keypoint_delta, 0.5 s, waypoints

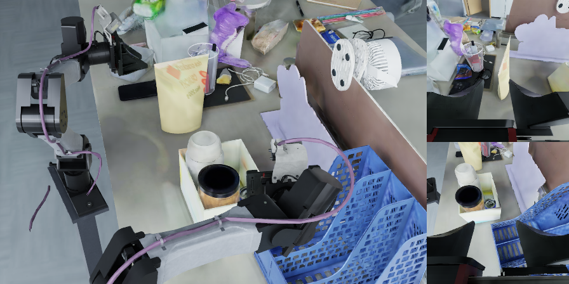R 125 777 761, -8 28 96, 100 -1 9, 87. L -202 794 1292, 92 7 38, 38 -4 -92, 51. Camera 1034, 0 65 76, 100 0 0

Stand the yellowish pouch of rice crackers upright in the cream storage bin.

R500500500496501499505500500 L540523503495501514499501497
